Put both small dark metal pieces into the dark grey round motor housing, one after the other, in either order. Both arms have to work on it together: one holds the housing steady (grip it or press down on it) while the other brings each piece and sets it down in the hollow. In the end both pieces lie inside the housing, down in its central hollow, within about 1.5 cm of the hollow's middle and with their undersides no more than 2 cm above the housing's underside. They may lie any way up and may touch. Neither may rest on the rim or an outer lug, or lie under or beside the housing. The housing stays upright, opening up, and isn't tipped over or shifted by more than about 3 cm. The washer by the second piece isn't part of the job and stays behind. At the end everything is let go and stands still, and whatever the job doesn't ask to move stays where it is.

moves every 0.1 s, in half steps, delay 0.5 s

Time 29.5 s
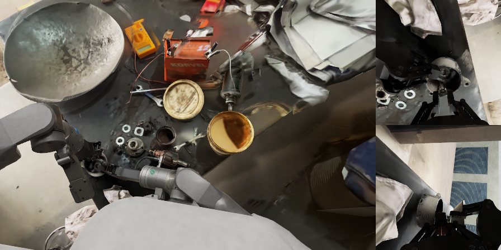C570 R433688284406529519472404506000e562663227 L430686292500600501406500467015e369599243

R504512500 L494522503
R504512500 L492520505
R504512500 L494514503498500502514
R504512500 L496506500498500502505
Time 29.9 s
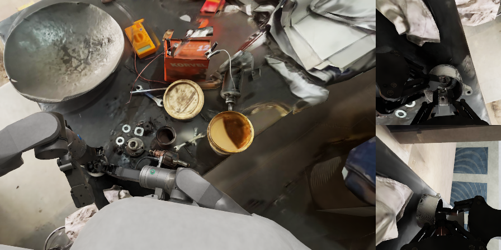C570 R433688284406529519472404506000e562663227 L430691291501600501405501469015e369599243

R504512500 L500504498
R504512500
R504512500 L498502498
R504512500 L498502498
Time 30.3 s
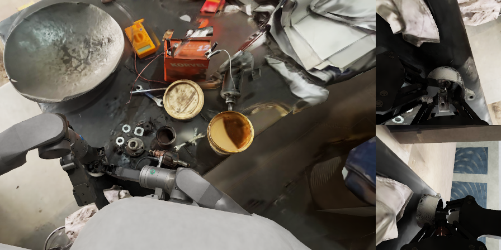C570 R433688284406529519472404506000e562663227 L429695292500600500405500469016e369597246

R504512500
R504512500 L500490496
R504512500 L499478494
R504512500 L504462500
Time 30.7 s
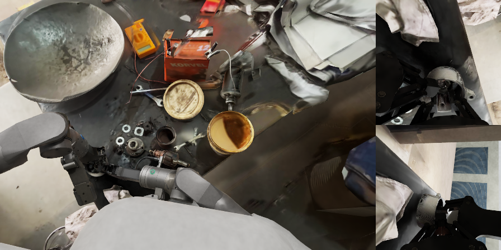C570 R433688284406529519472404506000e562663227 L429695292500600500405500469020e369597246

R504512500 L502452504
R506512499 L501454526503500490500
R504512500 L498460544502500482500
R504512500 L492462555502496480540
R504512500 L490462555502496480540
R504512500 L492478535501498490540e500492502
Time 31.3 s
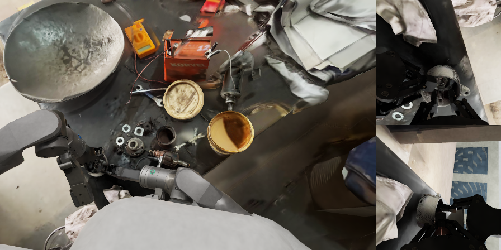C570 R433688284406529519472404506000e562663227 L429688291499600499405499469020e369600242

R504512500 L494494517502498498523e499488506
R504512500 L498502498498500500511
R504512500 L498502498
R504512500
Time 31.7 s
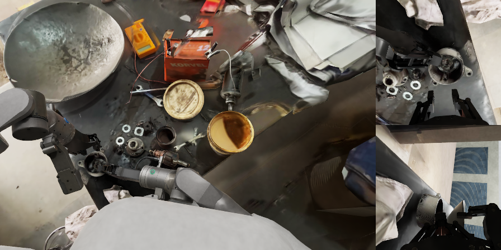C570 R433688284406529519472404506000e562663227 L429680299514599499406513469050e369602238

R504512500
R504512500
R504512500
R504512500
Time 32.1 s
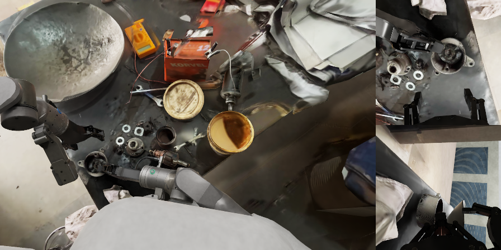C570 R433688284406529519472404506000e562663227 L428679301515599499406514468072e368601239

R504512500
R508492499
R510472499
R526446501
R538426502
R549426505502500502540
R551428505502500502540
R543442506502500502540
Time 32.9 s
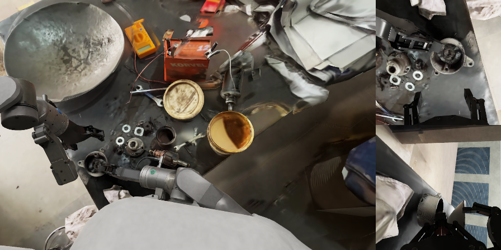C570 R434688284407531519470405506000e563663227 L428679301515599499406514468072e368601239

R533456505502500502540
R516476502500500500531
R506488501500500502518
R500492502500500502505
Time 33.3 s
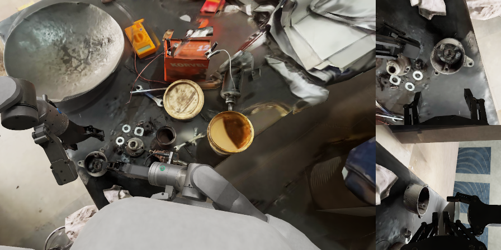C570 R444674284407531519469405507029e569662226 L428679301515599499406514468072e368601239

R500494502
R500494500
R498494500
R498494500
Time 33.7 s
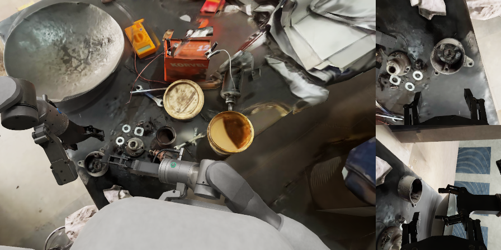C570 R448669285407531519469405507070e573661226 L428679301515599499406514468072e368601239

R498494500
R498494500
R498494500
R500494500
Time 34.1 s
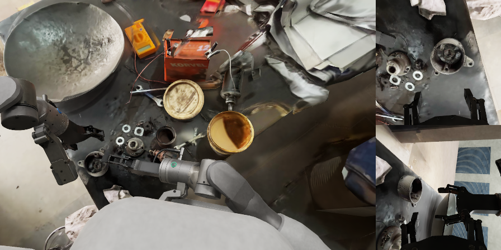C570 R448669285407531519469405507072e573661226 L428679301515599499406514468072e368601239

R500496500
hold
hold
hold
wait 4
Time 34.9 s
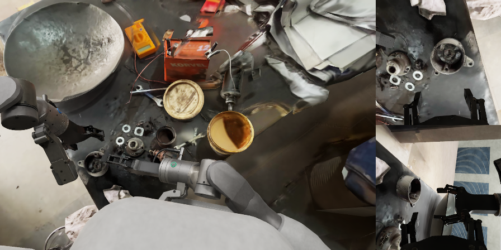C570 R448669285407531519470405506072e573661226 L428679301515599499406514468072e368601239

hold
hold
hold
hold
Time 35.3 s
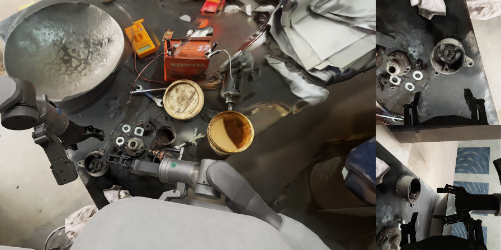C570 R448669285407531519470405506072e573661226 L428679301515599499406514468072e368601239

hold
hold
hold
hold
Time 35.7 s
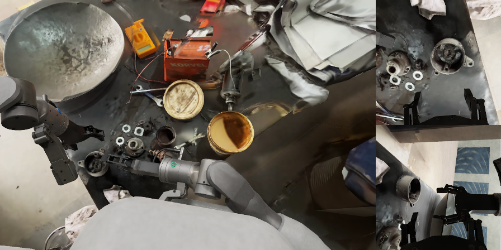C570 R448669285407531519470405506072e573661226 L428679301515599499406514468072e368601239

done
